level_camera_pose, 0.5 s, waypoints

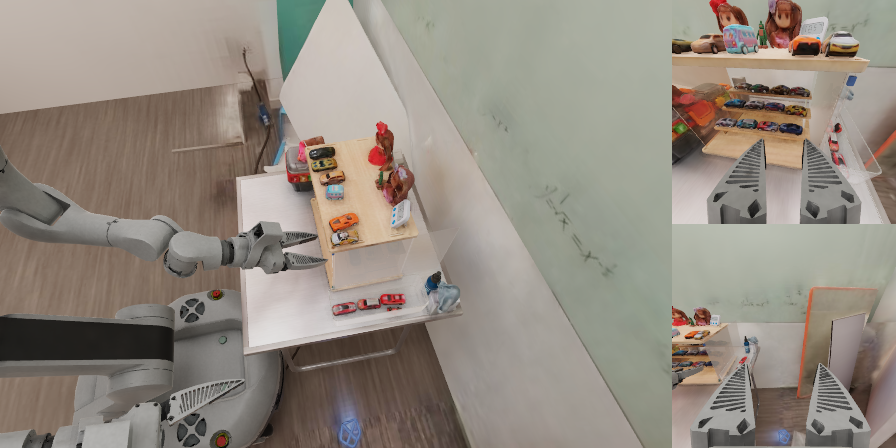R -153 650 26, 92 37 16, 18 -1 -98, 119. L -50 841 442, 79 53 31, 36 0 -93, 67. Camera 963, 0 85 53, 100 0 0
R462663256592537516518499402119 L487710361579553531536500407067

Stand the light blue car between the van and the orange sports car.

L492714389577548543550498413069
